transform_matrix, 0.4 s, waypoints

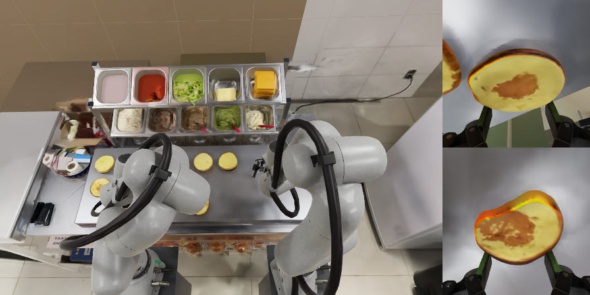R 337 -283 11, -4 -13 -99, 95 -32 0, 69. L 225 428 13, -31 30 -90, -68 -73 -1, 70. Camera -184 -38 1189, 54 1 -84, -1 -100 -2
right matrix: 0.318 0.947 -0.044 0.337 0.938 -0.321 -0.132 -0.283 -0.140 0.001 -0.990 0.011; gripper: 0.069
left matrix: 0.661 -0.685 -0.307 0.225 -0.616 -0.729 0.299 0.428 -0.428 -0.009 -0.904 0.013; gripper: 0.070

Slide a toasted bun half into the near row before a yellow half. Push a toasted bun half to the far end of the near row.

right matrix: 0.197 0.980 -0.027 0.344 0.973 -0.199 -0.116 -0.193 -0.119 -0.003 -0.993 0.009; gripper: 0.070
left matrix: 0.764 -0.609 -0.213 0.261 -0.584 -0.793 0.170 0.367 -0.272 -0.006 -0.962 0.011
